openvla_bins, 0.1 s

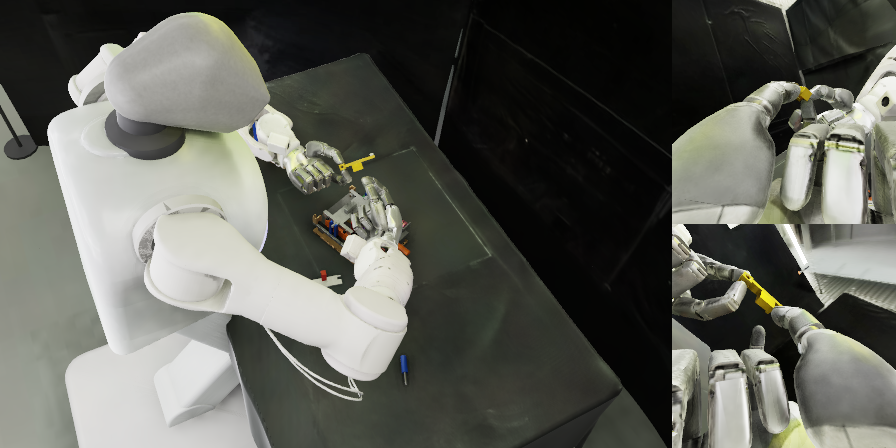R 66 -94 1354, -47 -89 1, -16 7 -99, 18, tips -47 -82 196, -44 -106 195, -27 -77 97, -8 -80 92, 11 -86 81. L 17 -125 1362, 53 1 -85, 24 96 16, 9, tips -43 84 191, -45 102 191, -27 78 98, -5 79 94, 13 85 84. Camera 1223, 1 -61 -80

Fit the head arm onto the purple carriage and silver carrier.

126 124 128 128 128 128 56 128 128 128 128 128 128 128 128 128 128 128 128 128 128 128 128 128 128 128 128 128 0 128 128 128 128 128 128 128 128 128 128 128 128 128 128 128
